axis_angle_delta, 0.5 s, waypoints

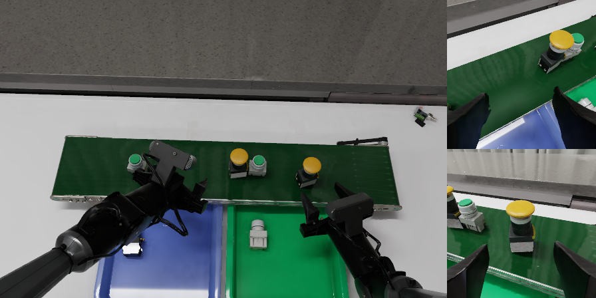R 332 -216 122, 91 30 -29, 31 -95 0, 66. L 340 50 158, 62 -38 -69, -47 -88 7, 65. Camera 17 -7 871, 48 -1 -88, 1 -100 2

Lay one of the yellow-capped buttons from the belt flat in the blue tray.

right position: 0.0 0.0 0.0; rotation: 0.33 -0.49 -0.81 0.1; gripper: 6.6
left position: 1.7 -5.8 -0.7; rotation: -0.40 -0.76 -0.51 31.1; gripper: 6.6
